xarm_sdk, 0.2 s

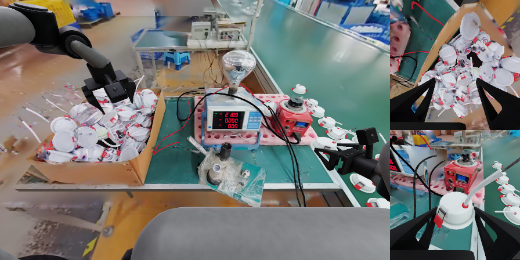R 401 -394 116, 88 27 -39, 29 -96 -1, 75. L 472 309 251, 1 0 -100, -61 79 -1, 86. Base. Camera 64 59 556, 70 0 -72, 0 -100 0
right.set_servo_cartesian([401.5, -394.2, 116.3, -177.8, -67.0, 14.9])
right.set_gripper_position(707)
left.set_servo_cartesian([472.3, 308.6, 251.2, -179.6, 0.1, -142.3])
left.set_gripper_position(813)
base.move(0.0, 0.0, 0.0)

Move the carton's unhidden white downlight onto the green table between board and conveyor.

right.set_servo_cartesian([410.6, -401.3, 94.2, -178.3, -65.8, 11.3])
right.set_gripper_position(515)
left.set_servo_cartesian([476.6, 338.3, 248.8, -180.1, 0.0, -137.5])
left.set_gripper_position(812)
